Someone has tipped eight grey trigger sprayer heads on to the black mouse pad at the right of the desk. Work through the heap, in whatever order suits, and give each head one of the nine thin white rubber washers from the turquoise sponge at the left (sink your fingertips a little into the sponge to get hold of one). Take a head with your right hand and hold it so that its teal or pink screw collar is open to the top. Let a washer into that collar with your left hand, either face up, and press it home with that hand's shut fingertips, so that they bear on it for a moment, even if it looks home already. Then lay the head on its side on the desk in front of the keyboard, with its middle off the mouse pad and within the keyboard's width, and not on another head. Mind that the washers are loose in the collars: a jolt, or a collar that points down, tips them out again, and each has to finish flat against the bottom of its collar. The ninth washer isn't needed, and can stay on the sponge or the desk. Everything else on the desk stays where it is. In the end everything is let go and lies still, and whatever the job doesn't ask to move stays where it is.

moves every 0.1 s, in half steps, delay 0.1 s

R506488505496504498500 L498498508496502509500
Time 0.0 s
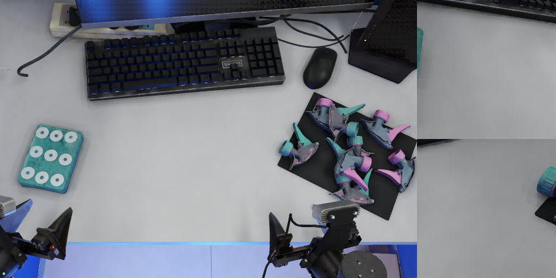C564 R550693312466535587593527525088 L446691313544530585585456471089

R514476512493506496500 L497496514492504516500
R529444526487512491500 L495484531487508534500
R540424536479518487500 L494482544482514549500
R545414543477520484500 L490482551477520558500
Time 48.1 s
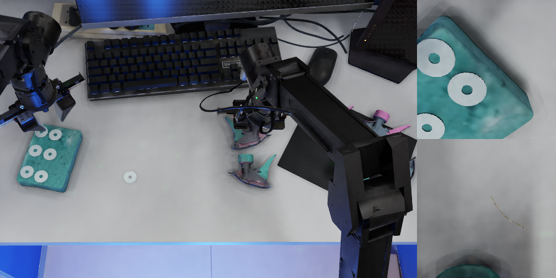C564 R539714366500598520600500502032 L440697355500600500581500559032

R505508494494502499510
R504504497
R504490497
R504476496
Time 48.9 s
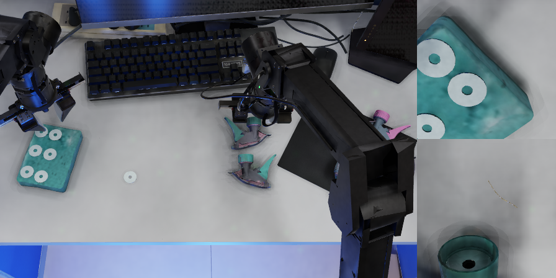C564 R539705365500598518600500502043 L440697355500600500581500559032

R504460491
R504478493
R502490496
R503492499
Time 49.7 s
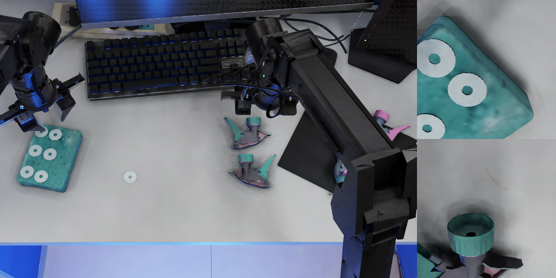C564 R540698364500599517600500502043 L440697355500600500581500559032

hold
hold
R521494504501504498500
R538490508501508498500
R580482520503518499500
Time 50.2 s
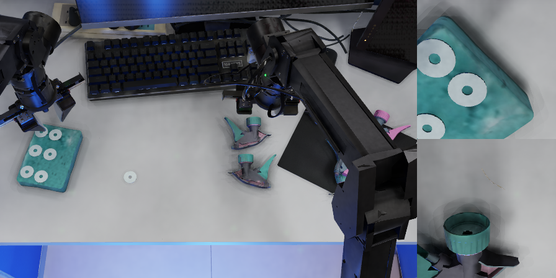C564 R542697364500599517600500500043 L440697355500600500581500559032

R610476526503524499500
R630472530502528501500
R630474530500528500500
R603484523497522501500
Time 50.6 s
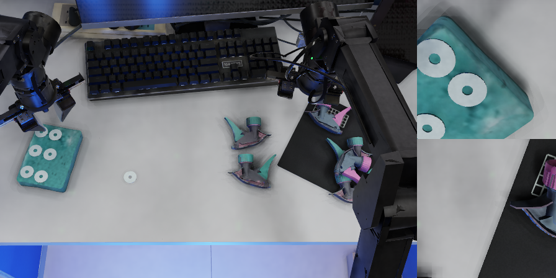C564 R564691370504598519598500481043 L440697355500600500581500559032

R578494515497516501500
R538500505497508501500
R513504502
R500508500
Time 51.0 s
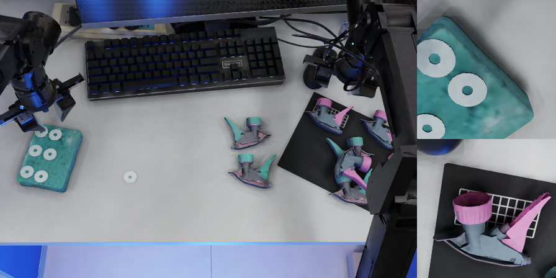C564 R578689373506598519595500470043 L440697355500600500581500559032

R499508502
R497506501
R497506501
R497506501
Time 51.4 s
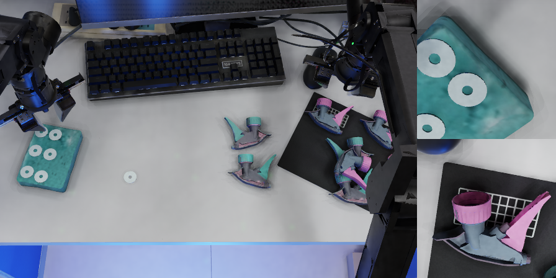C564 R578689373506598518595500470043 L440697355500600500581500559032

R497506501
R497506501
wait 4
R500514504 L497508501
R501526507500498500500 L497516501500496500500
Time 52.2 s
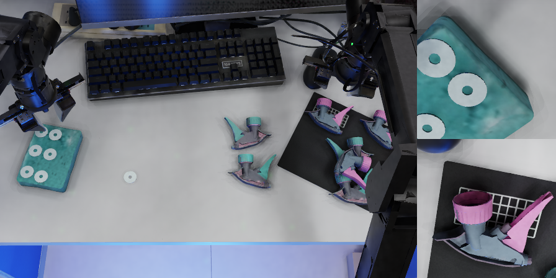C564 R578690373506598518596500471043 L440698355500600500581500559032

R503554513502496501500 L494534504500492500500
R506574519503494499500 L492548507500488500500
R504578524504494500500 L492550507502488501500
R505572525 L495546506503490499500
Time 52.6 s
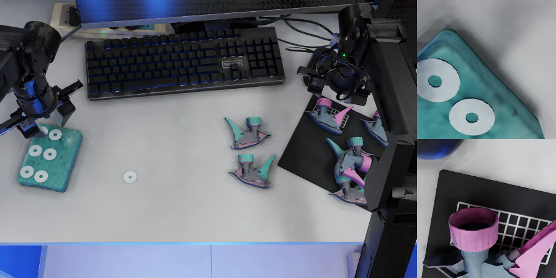C564 R577701375505598517596500474043 L438705355500600498578501563032

R505556521 L499534506
R507546517 L502526505
R506528510 L501516503
R504516504 L501510503
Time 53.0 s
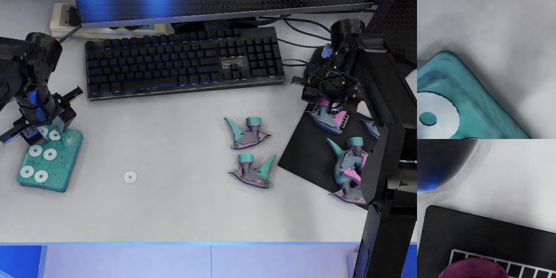C564 R578712378505598519597500475043 L438711355500600500576500566032

R504504502501500498474 L501506503500500500487
R502502501501500498474 L501504503500500500487
R502500501500500500485 L500504500500500500493
R504500502500500500487 L500504500
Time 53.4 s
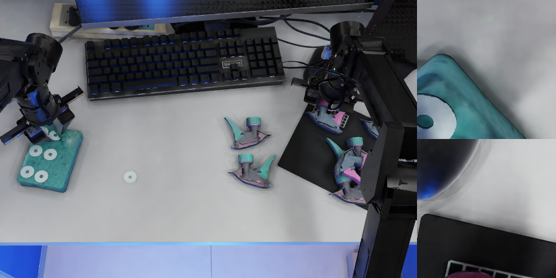C564 R578714378505598519597500475031 L438711355501600500576499566021

R502502501500500500487 L500504500
R502502501500500500487
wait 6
L500502500500500500512
L500502500500500500512
L500500500500500500507
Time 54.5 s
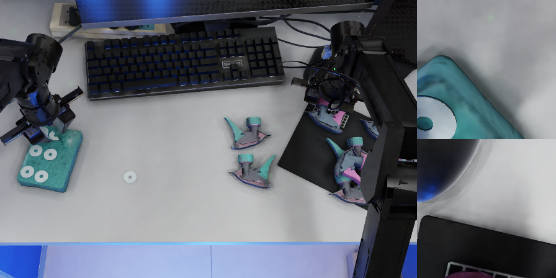C564 R578714378505598519597500475031 L438712355501600500575499566028

hold
hold
hold
hold
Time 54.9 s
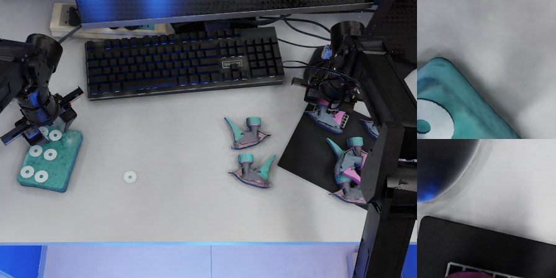C564 R578714378505598519597500475031 L438712356501600500575499566031

L498496499
L500482500
L500470500
L503444499
L504424500
L504428500
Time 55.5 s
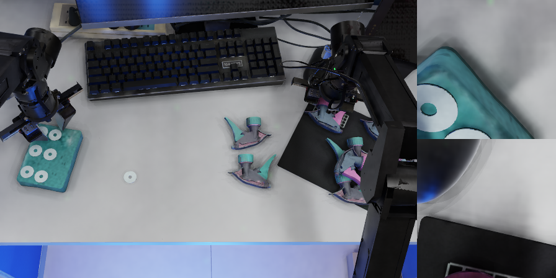C564 R578714378505598519597500475031 L438707356501600499575500566032

L504442496
L503466495
L504478497
L502484501
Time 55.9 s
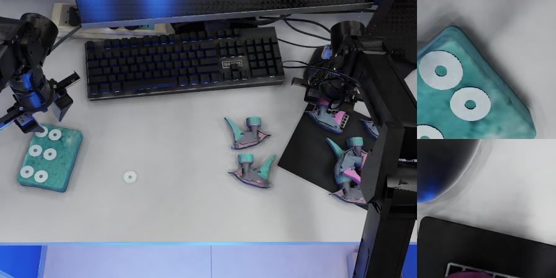C564 R578714378505598519597500475031 L438699355501600499575500566032

L504486502
L504486502
L501486503
L501488503
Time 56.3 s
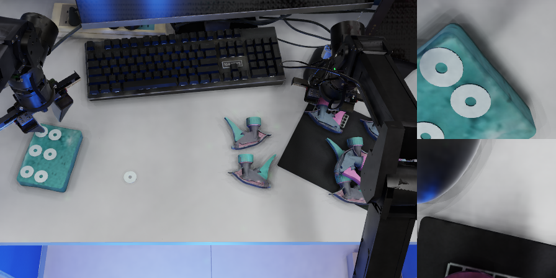C564 R578714378505598519597500475031 L438699355501600499575500566032

L502492501
hold
hold
hold
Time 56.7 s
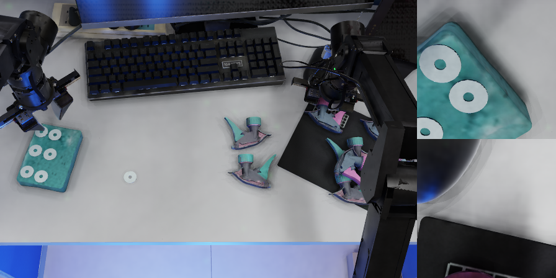C564 R578714378505598519597500475031 L439698355501600500575499566032

hold
L497508501
L497518501
L496538500
L495552502
L496554503
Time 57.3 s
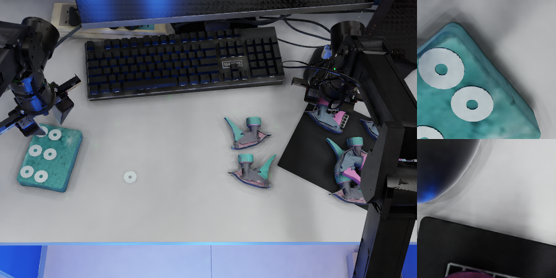C564 R578714378505598519597500475031 L439702354501600499575500566032

L497550505
L497542505
L498536504
L498524504
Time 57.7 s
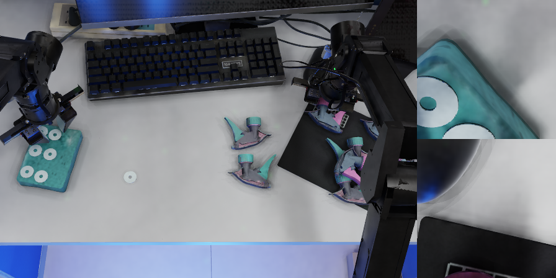C564 R578714378505598519597500475031 L438710354501600500575499566032

L497518501
L497514501499502502488
L497512501499502502488
L497510501499502502493
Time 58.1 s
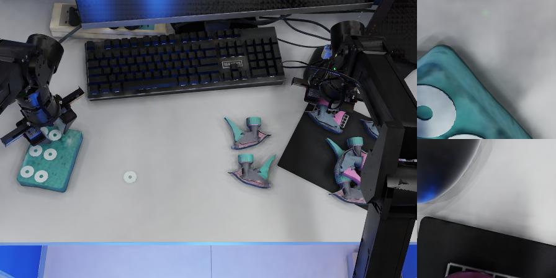C564 R578714379505598519597500475031 L438711355501600500575499566026

L496510500499500502495
L496510500499500502495
L496510500499500502495
L496510500499500502506
L497506501
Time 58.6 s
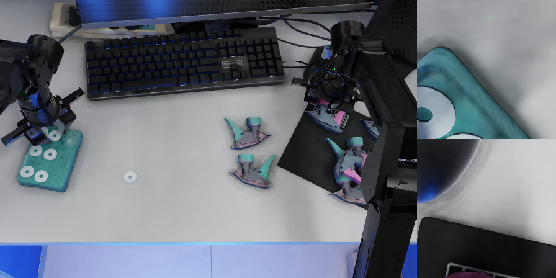C564 R578714379505598519597500475031 L438711355501600500575499566024

L497504501
L497504501
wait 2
R501492498 L498496499
R499486497 L498492499
R493460492504498497490 L498472499
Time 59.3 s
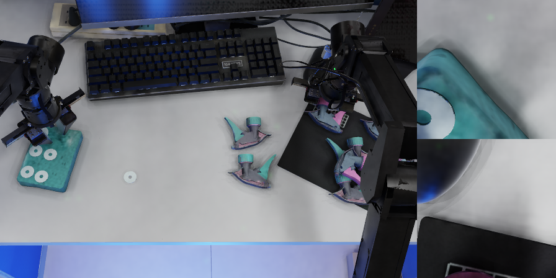C564 R578714378505598519597500475031 L438712355500600500575500566024

R484436487506496496490 L501454498
R453414478522484488490 L513440491499506497500
R424408468534472481490 L524432483497510496500
R395412465548464475490 L539434475500516496500
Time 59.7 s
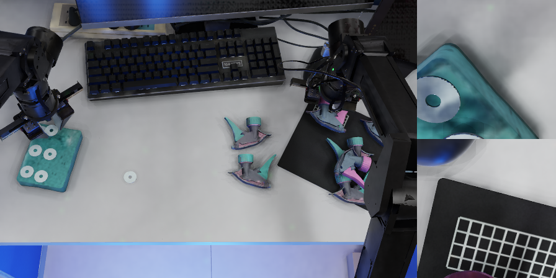C564 R574704374510596525598495480031 L438705355498600500576501564024

R387414466558462473490 L547440468500518496500
R383426466564464476490 L550444467498520495500
R381438465565468481490 L550444467498520495500
R378458463564472488490 L550444467500520496500
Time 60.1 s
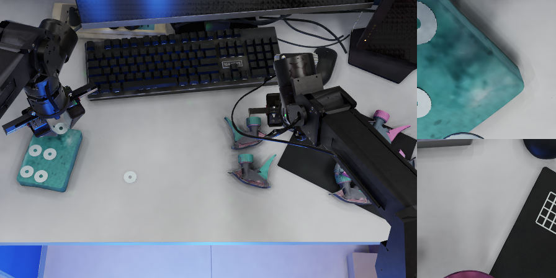C564 R552693364514580558598481502031 L446696351498600500584501555024

R372470460565476495490 L551444465500520496500
R370476457563480503490 L548444466499520497500
R370476457563482509490 L547446465499520497500
R370474455561486517490 L548450463497520496500
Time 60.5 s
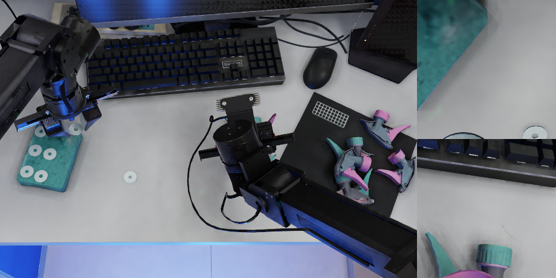C564 R528692353505553585596473511031 L455688346498600501590501543024

R370478452558490523490 L550454463498520495500
R369478450553492529490 L556466459498522495500
R370476446546494534490 L558476455497522496500
R378476445539494538490 L560480456500520496500
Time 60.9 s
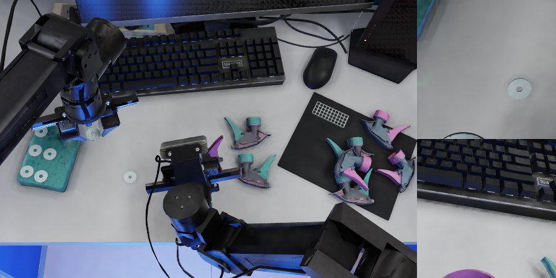C564 R499693341492520598597480512031 L466682339498600500596501528024

R381478447534496539490 L559482458500520496500
R414478461524498532490 L557482462500518496500
R444480474515498523490 L556484461500518496500
R474480489508498515490 L540488469497512496500
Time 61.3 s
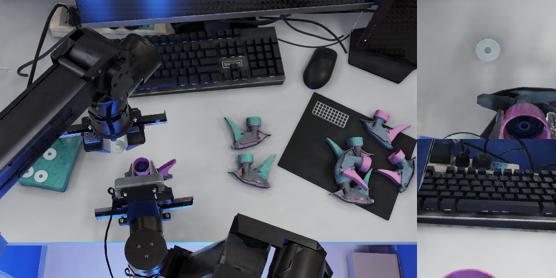C564 R482693333488504599599494512031 L475680334499600501599501517024

R491486496504498509490 L527490478497508496500
R495486497504498506490 L513492487
R495488497 L508492488
R493488496 L504492491
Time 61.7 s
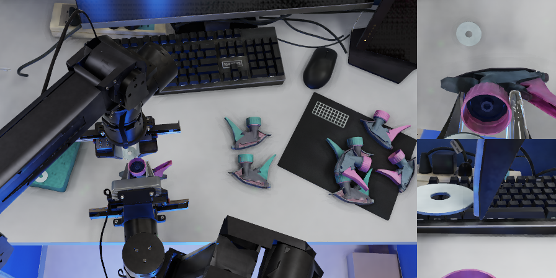C564 R481692333489501599599497511031 L479680331499600501599501512024

R493488496 L504492491
R495490497 L504492491
R496492498 L504492491
R496494500 L506494492
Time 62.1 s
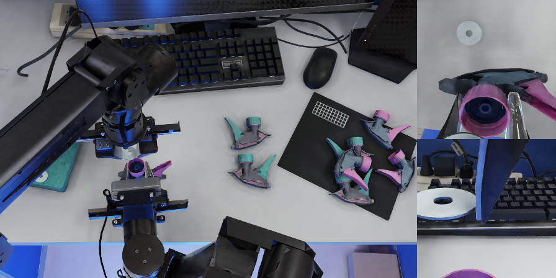C564 R481692333488501599599498512031 L479680331499600501599501512024

R496494500 L504494496
R498496499 L502494496
hold
hold
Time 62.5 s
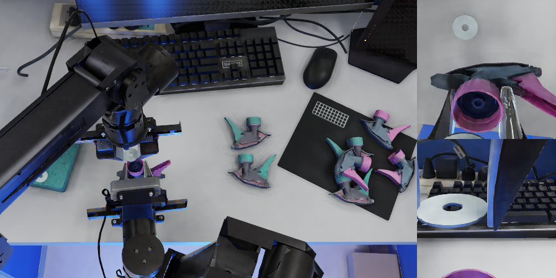C564 R480691333488500599599499512031 L480679330500600500599500512024

hold
hold
L502506501
L503512499
L504526500
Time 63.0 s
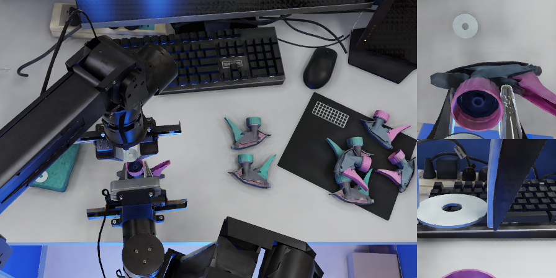C564 R480691333488500599599499512031 L480679330500600500599500512024

L506534501
L507532504
L507528504
L505516503
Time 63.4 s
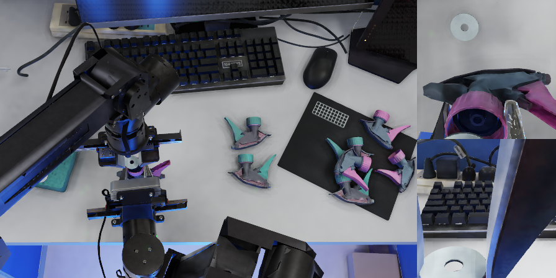C564 R480691333488500599599499512031 L480685329500600499599500511024

L504508502
L502502501
L501502503
hold
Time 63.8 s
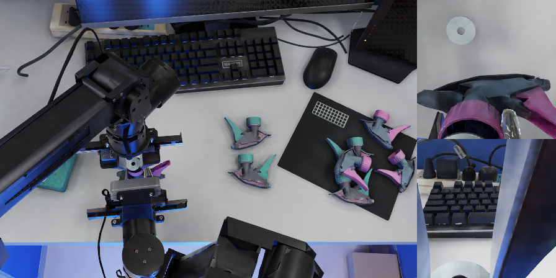C564 R480691333488500599599499512031 L480687329500600499599500512024

hold
hold
L500502500499500502514
L500502500499500502506
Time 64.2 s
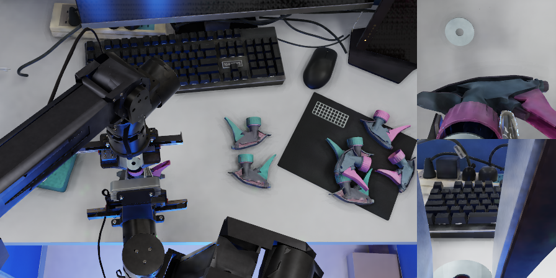C564 R480691333488500599599499512031 L480687329500600500599500512027

hold
hold
hold
hold
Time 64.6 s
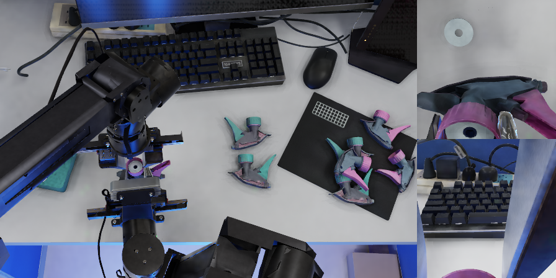C564 R480691333488500599599499512031 L481687330500600500599500512031

hold
hold
hold
L500500500500500500479
L500498500500500500479
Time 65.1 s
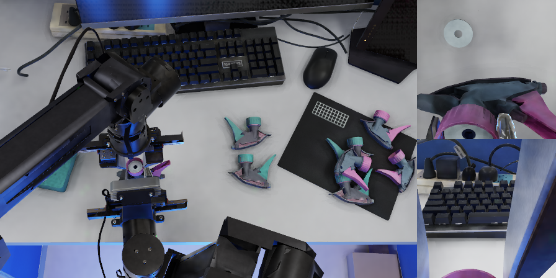C564 R480691333488500599599499512031 L481687330500600500599500512026

L499500502500500500490
L499504502
L499510502
L499518502
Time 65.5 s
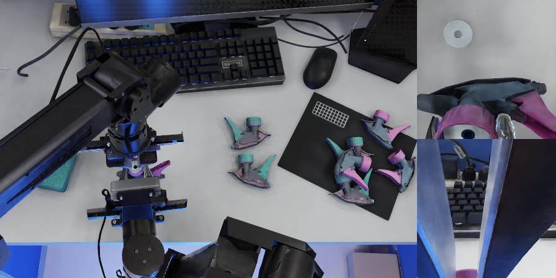C564 R480691333488500599599499512031 L481687330500600500599500512010

L499522502500500500490
L501522503501500498490
L501516503
L500514504
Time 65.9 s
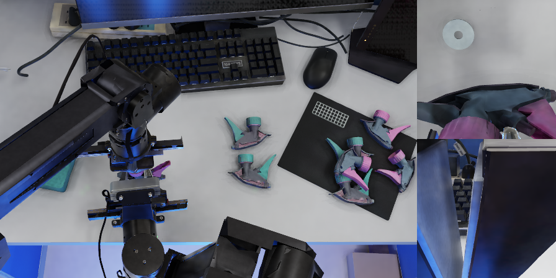C564 R480692333488501599599497512031 L480691329500600499599500512000

R499492502 L500510504
R499492502 L500508504
R499492502 L500504504
R499492502 L498500504
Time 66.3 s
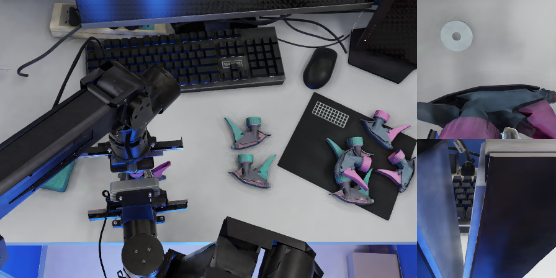C564 R480692333488501599599496512031 L481691329500600499599500512000

R500492500 L498482504
R500494500 L499466502
L497448501
R498512499497498492490 L496434498
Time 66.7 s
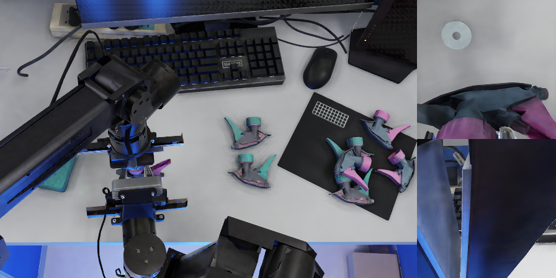C564 R480689333488499599599502512031 L481687330501600500599499512000

R501514498496500491490 L494448495
R501512498496500494490 L493468492
R503508499 L495488493
R502504501 L496494496
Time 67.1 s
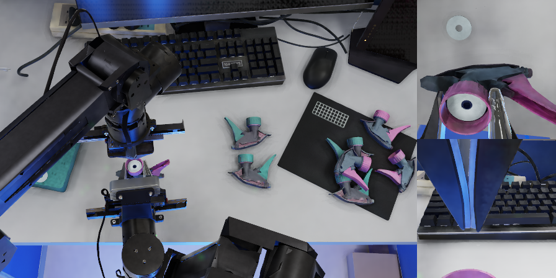C564 R480690333487500599599499513031 L481679330501600500599499512000

L499496497
hold
hold
hold
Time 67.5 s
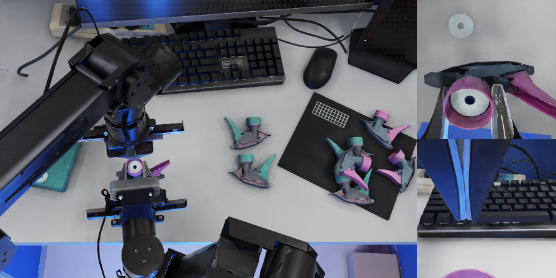C564 R480691333487501599599498513031 L481678330501600500599499512000

R505502507498498495490 L483502507500500500532
R511504514496494489490 L467508517500500500532
R520506530488488478490 L432516537502500501522
R528508543483484471490 L408520554503502499505
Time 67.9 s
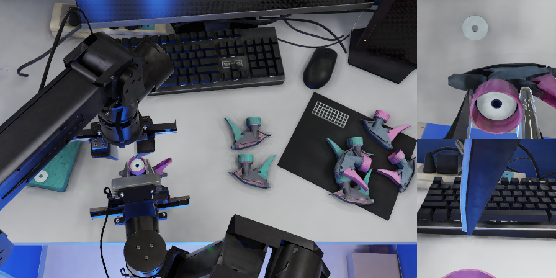C564 R481691334485503599599494515031 L476680332499600498599501513029

R535514556473478464490 L392526564
R539522560464474460490 L389530565504506497500
R540528558456474462490 L392536564504508497500
R540530558450476466490 L396540564504508497500
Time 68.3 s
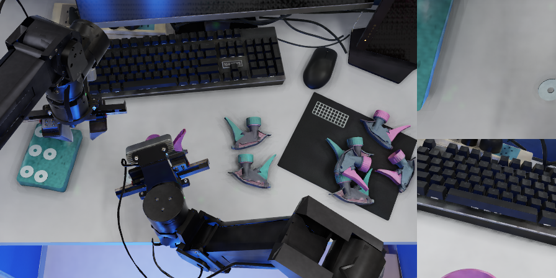C564 R489692346476525594593477530031 L454686343499600498599501514032

R539532556442478473490 L405548560504506497500
R543534553437480479490 L410554555501506498500
R544540547433484486490 L437538540501506498500
R543544544428486491490 L464522527501506498500
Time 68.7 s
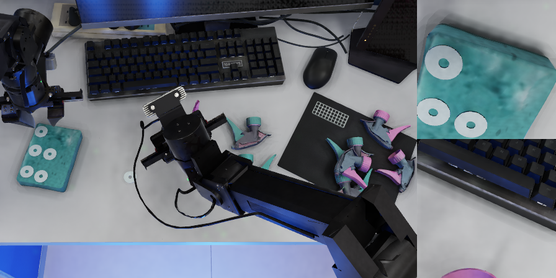C564 R498696359472559575585479548031 L435696354499600498599501513032

R537556530429490489490 L490504515504506497500
R530560515432494488490 L498500508
R518562500442496482490
R513562491448496478490
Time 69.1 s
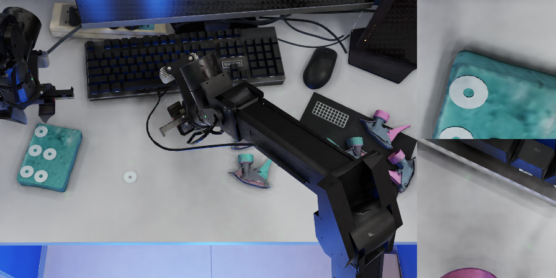C564 R504704368474586544583497555031 L432697356499600499599501511032

R508554484458496477490
R508546484466496478490
R507532486477498484490
R505524489483498489490
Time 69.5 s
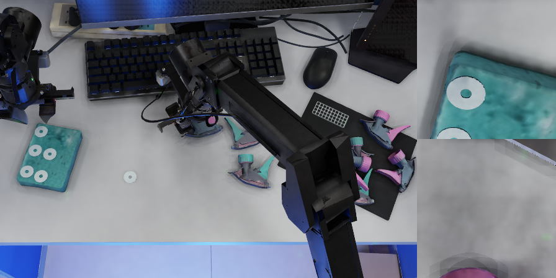C564 R505713367486597520583500556031 L432698356500600499600500510032

R504514493488498492514
R504512493492498494514
R504510491496498496510
R503504495
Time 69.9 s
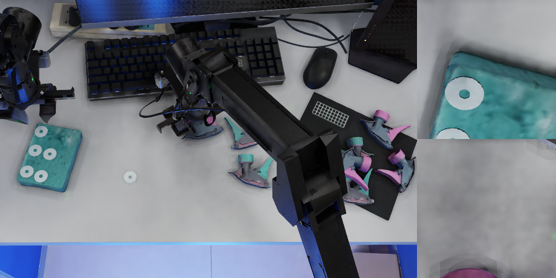C564 R505715367489598516583500556043 L432698356500600499600500510032

R503492495
R503480495
R503452495
R503430495
